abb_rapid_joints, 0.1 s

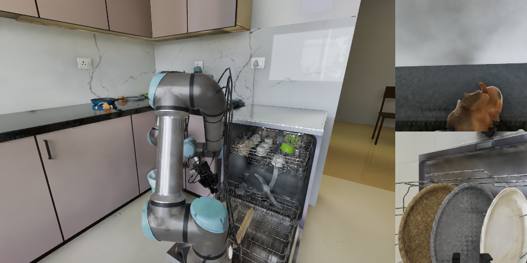R joints 158 -69 122 -125 -120 32, 158 0 491, 36 -42 -83, -54 63 -56, 22. L joints 137 -73 74 -118 -89 189, 394 1013 865, 30 35 -89, 64 -77 -9, 30. Camera -158 -838 1115, 24 92 -30, 97 -26 0
T_ROB_R: MoveAbsJ [157.6,-69.2,121.7,-125.4,-119.6,32.1], vmax, fine, tool0;
T_ROB_R: g_MoveTo 21.7;
T_ROB_L: MoveAbsJ [137.0,-73.1,73.9,-118.3,-88.6,189.0], vmax, fine, tool0;
T_ROB_L: g_MoveTo 30.4;

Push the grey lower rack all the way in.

T_ROB_R: MoveAbsJ [157.2,-75.3,135.1,-134.0,-121.1,31.0], vmax, fine, tool0;
T_ROB_R: g_MoveTo 21.6;
T_ROB_L: MoveAbsJ [137.6,-76.9,71.1,-112.2,-89.1,189.4], vmax, fine, tool0;
T_ROB_L: g_MoveTo 0.0;
